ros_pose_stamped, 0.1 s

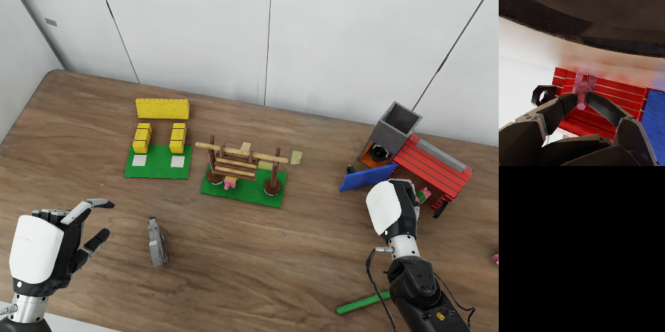R 552 -321 32, 60 -74 -30, 71 66 -23, 8, tips -6 141 175, -4 169 169, -12 129 110, -34 125 105, -51 127 109. L 327 247 165, 64 -48 -60, 64 -11 76, 44, tips 55 123 171, 51 189 164, 41 132 105, 62 129 97, 78 128 96. Camera 169 -42 764, 46 10 -88, 22 -98 0
right_pose: {position: {x: 0.5522, y: -0.3207, z: 0.0317}, orientation: {x: 0.258, y: 0.764, z: -0.318, w: 0.498}}
right_gripper: {position: 0.0078}
right_thumb: {thumb_x: -0.0062, thumb_y: 0.1415, thumb_z: 0.1747}
right_index: {index_x: -0.0038, index_y: 0.1691, index_z: 0.1692}
right_middle: {middle_x: -0.0123, middle_y: 0.1292, middle_z: 0.1104}
right_ring: {ring_x: -0.0340, ring_y: 0.1249, ring_z: 0.1048}
right_little: {little_x: -0.0507, little_y: 0.1269, little_z: 0.1089}
left_pose: {position: {x: 0.3268, y: 0.2474, z: 0.1653}, orientation: {x: 0.732, y: 0.514, z: 0.138, w: 0.425}}
left_gripper: {position: 0.0443}
left_thumb: {thumb_x: 0.0549, thumb_y: 0.1233, thumb_z: 0.1711}
left_index: {index_x: 0.0508, index_y: 0.1890, index_z: 0.1642}
left_middle: {middle_x: 0.0407, middle_y: 0.1316, middle_z: 0.1053}
left_ring: {ring_x: 0.0623, ring_y: 0.1286, ring_z: 0.0974}
left_little: {little_x: 0.0779, little_y: 0.1280, little_z: 0.0960}

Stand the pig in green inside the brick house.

right_pose: {position: {x: 0.5631, y: -0.3348, z: 0.0347}, orientation: {x: 0.263, y: 0.761, z: -0.318, w: 0.500}}
right_gripper: {position: 0.0000}
right_thumb: {thumb_x: -0.0062, thumb_y: 0.1412, thumb_z: 0.1748}
right_index: {index_x: -0.0039, index_y: 0.1693, index_z: 0.1692}
left_pose: {position: {x: 0.3268, y: 0.2473, z: 0.1652}, orientation: {x: 0.732, y: 0.514, z: 0.138, w: 0.425}}
left_gripper: {position: 0.0490}
left_index: {index_x: 0.0505, index_y: 0.1881, index_z: 0.1641}
left_middle: {middle_x: 0.0407, middle_y: 0.1316, middle_z: 0.1052}
left_ring: {ring_x: 0.0623, ring_y: 0.1286, ring_z: 0.0973}
left_little: {little_x: 0.0779, little_y: 0.1280, little_z: 0.0958}
